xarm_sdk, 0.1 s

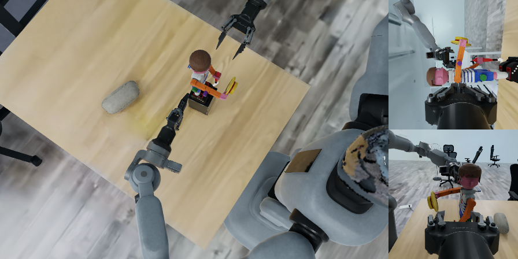R 458 -210 334, 0 93 -38, 100 0 0, 63. L 477 -14 328, 15 -99 -3, 3 4 -100, 6. Camera 251 250 1356, 14 -18 -97, -82 -57 -1
right.set_servo_cartesian([458.3, -210.4, 333.9, 179.7, -67.8, 90.5])
right.set_gripper_position(522)
left.set_servo_cartesian([477.4, -13.5, 328.1, -91.8, 1.9, -171.7])
left.set_gripper_position(54)

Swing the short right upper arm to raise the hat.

right.set_servo_cartesian([458.3, -210.4, 333.8, 179.8, -67.9, 90.4])
right.set_gripper_position(529)
left.set_servo_cartesian([482.7, -18.0, 327.3, -91.6, 4.0, -171.6])
left.set_gripper_position(48)
